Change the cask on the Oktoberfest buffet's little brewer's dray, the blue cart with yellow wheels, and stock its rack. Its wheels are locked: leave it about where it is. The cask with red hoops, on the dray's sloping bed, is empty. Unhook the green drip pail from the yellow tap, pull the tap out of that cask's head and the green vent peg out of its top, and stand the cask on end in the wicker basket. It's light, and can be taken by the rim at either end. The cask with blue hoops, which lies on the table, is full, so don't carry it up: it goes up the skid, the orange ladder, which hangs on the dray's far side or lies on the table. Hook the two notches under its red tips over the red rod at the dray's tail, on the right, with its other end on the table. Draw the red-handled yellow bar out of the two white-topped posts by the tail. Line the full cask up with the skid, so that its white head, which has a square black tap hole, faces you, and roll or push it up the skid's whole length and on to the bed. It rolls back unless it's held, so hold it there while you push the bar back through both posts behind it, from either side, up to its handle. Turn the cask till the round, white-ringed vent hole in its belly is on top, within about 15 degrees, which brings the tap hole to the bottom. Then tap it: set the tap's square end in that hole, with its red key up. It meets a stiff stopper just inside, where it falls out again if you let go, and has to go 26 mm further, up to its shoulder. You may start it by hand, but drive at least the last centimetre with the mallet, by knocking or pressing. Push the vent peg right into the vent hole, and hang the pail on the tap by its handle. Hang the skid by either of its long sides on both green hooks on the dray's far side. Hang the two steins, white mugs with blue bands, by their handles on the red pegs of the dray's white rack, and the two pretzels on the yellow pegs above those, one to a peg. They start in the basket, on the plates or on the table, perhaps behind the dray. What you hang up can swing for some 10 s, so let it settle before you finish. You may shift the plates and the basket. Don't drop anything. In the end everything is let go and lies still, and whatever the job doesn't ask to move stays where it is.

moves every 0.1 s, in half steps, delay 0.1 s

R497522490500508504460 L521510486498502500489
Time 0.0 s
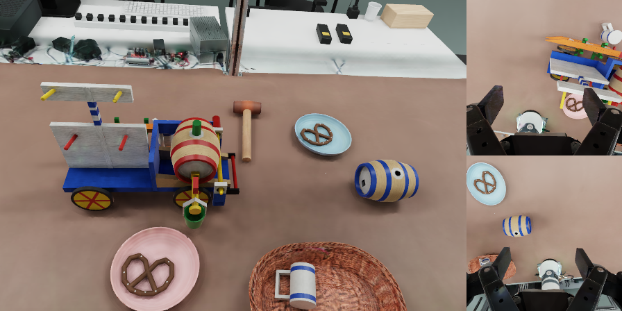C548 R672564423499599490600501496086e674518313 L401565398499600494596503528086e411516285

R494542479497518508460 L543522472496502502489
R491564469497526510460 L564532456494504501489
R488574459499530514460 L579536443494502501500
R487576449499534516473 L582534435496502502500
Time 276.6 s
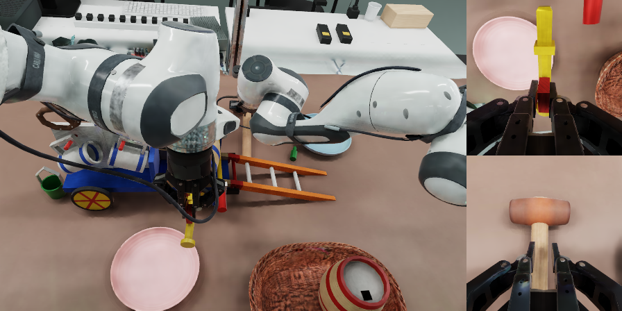C548 R533673452510585552599490498023e608581338 L493638328501598480600499498012e428517257

R488512503 L496548476504482502490
R490510503 L498546478500484502490
R490510503 L498538482498486502490
R490512503 L497530492496488500490
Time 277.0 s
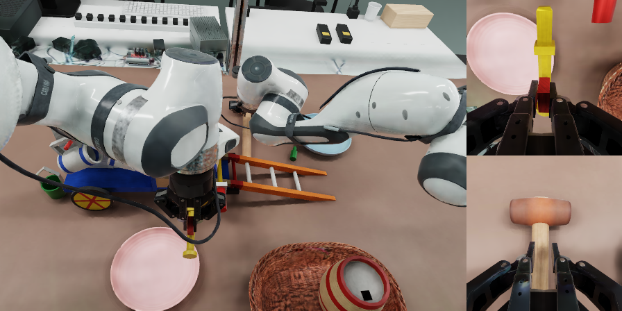C548 R533673452509585553599490498023e608582338 L494645326500599484600501503012e429517257

R490512501 L496524502496490500490
R490512501 L493520507496492500490
R490512501 L491518507496494500490
R490512501 L491516507496496502490
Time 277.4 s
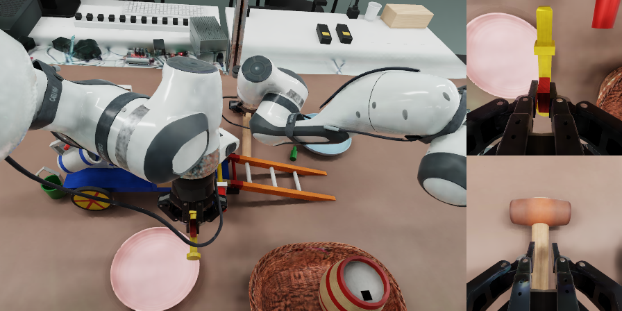C548 R533673452509585553599490498023e608582338 L495647328502599484600499506012e429517260

R490512501 L491514509496496504490
R490510501 L493514507496496504490
R492508501 L496508504496496502490
R496504504 L494506499
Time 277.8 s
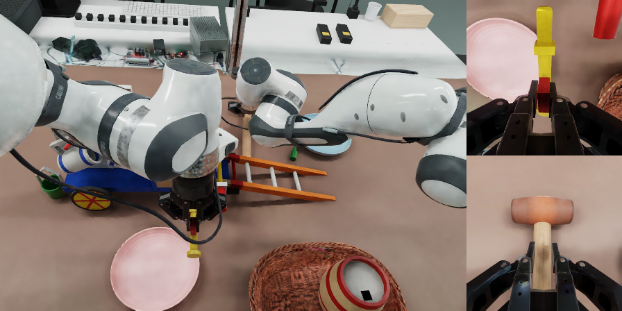C548 R532675452509584553600491498023e608583338 L495649330502599484600499506012e430517264

L492504497
R500498502 L488502497
R502496502 L488500497
L488500497
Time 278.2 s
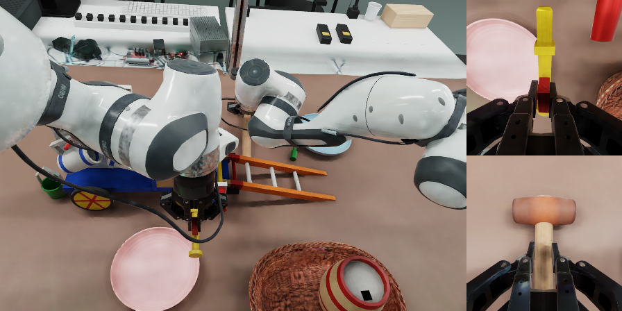C548 R532675453509584553600491498023e608584338 L496649330502599484600499507012e430517265

L488500497
L488500495
L488502495
L488502495
L488502495
L488502495
L488502495
L489502493
L491500493
L492500495
L494500495
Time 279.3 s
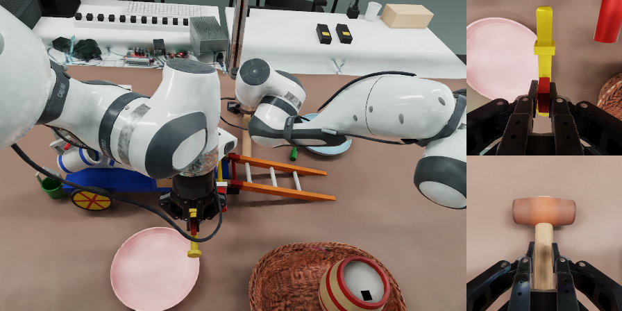C548 R532675453509584553600491498023e608584338 L495650330502598483600499507012e430517265

L494500495
L494500495
L494500497
L494500497
L496500500
L496500500
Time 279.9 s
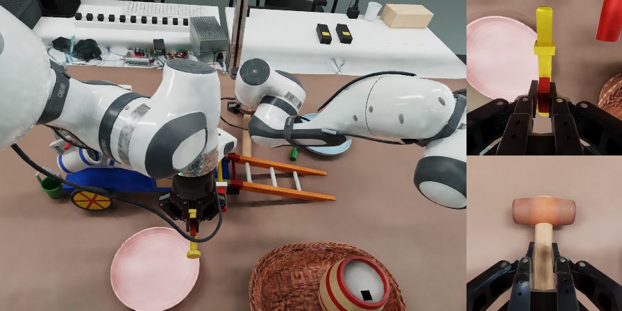C548 R532675453509584553600491498023e608584338 L495650330502598482600500507012e430517265

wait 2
R500498498500500500527
R500498498500500500527
R500500498500500500527
R500500498498500500514
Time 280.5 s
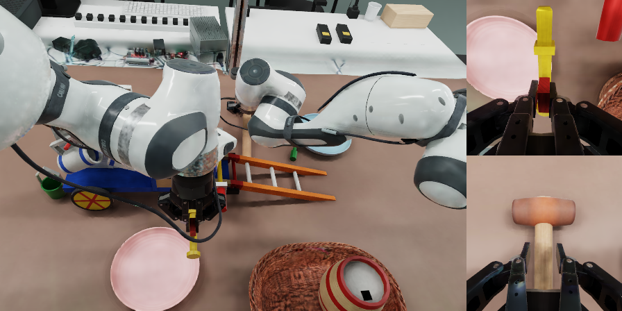C548 R532675453509584553600491498049e608584338 L495650329501598482600500507012e430517265

hold
hold
hold
hold
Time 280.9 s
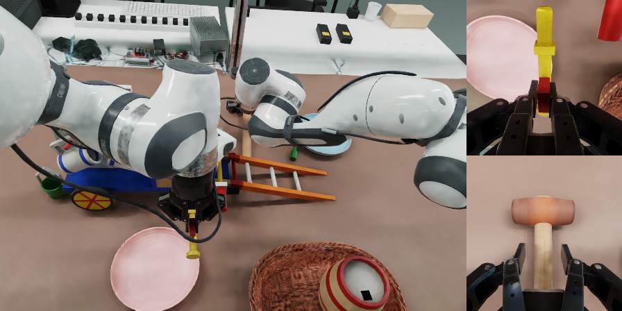C548 R532675453509585553600491497050e608584339 L495650329501598482600500507012e430517265

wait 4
R499512506
R501524512
R501522514
R500530518
R498534520
R496536520
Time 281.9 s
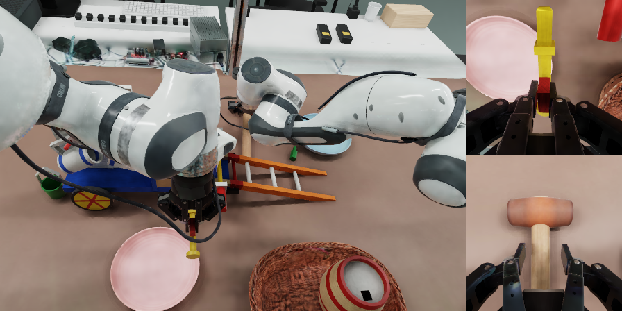C548 R534677454510585551600491497050e609586340 L494650330501598482600500507012e430517265

R493530515
R493528515
R491526515
R493526515
